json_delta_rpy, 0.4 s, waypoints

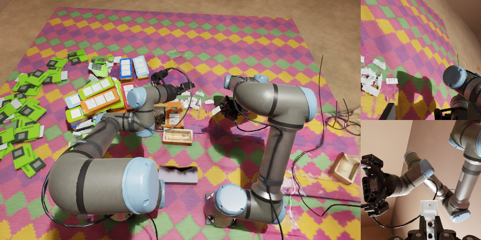R 389 -198 265, -47 82 34, -88 -38 -29, 12. L 472 -45 309, 63 -62 -47, -12 -67 73, 88. Camera -198 -32 1062, 55 1 -84, 5 -100 2

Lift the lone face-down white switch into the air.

{"right": {"position": {"x": 0.1, "y": 0.0, "z": -0.1}, "grip": 0.00}, "left": {"position": {"x": -103.8, "y": -109.8, "z": -25.3}, "rotation": {"roll": -15.7, "pitch": 5.5, "yaw": -9.3}}}
